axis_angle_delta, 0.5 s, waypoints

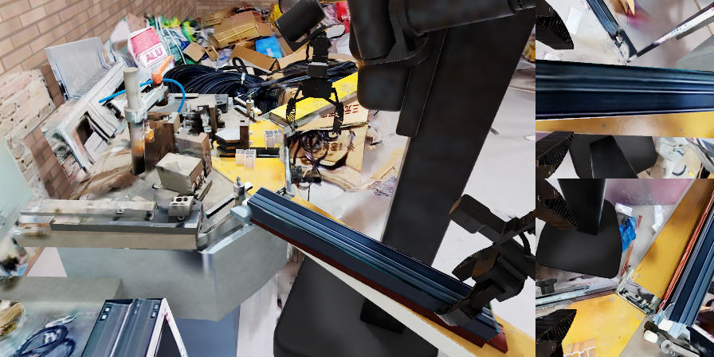R 133 58 120, -7 35 -93, 98 17 0, 105. L -236 436 46, 39 -11 -91, -28 -96 0, 105. Camera -61 952 643, 28 -75 -60, -94 -35 1

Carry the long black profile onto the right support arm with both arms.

right position: 0.0 0.0 0.0; rotation: 0.73 -0.59 0.34 0.1
left position: 0.0 0.0 -0.9; rotation: -0.24 0.94 -0.23 0.1
